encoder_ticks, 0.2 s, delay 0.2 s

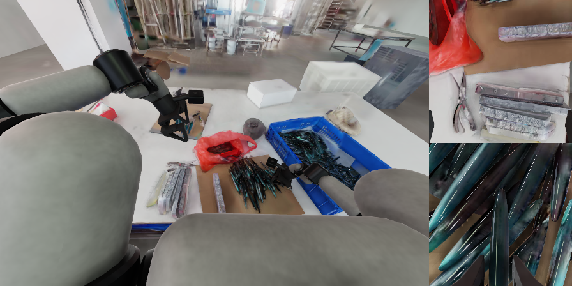R joints 12 54 -7 -117 -10 36 -56, 434 -257 31, 18 35 -92, 87 -49 -1, 19. L joints -28 77 -13 -145 24 51 -70, 429 149 356, 4 -42 -91, -100 -10 0, 89. Torso joints 689. Base. Camera 65 62 676, 69 -2 -72, 1 -100 4
2185,2660,1967,718,1935,2454,1408,19,1724,2929,1898,399,2317,2624,1252,89,689,0,0,2048

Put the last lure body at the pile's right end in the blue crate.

2187,2661,1971,707,1935,2470,1411,5,1724,2929,1898,399,2317,2624,1252,90,689,0,0,2048
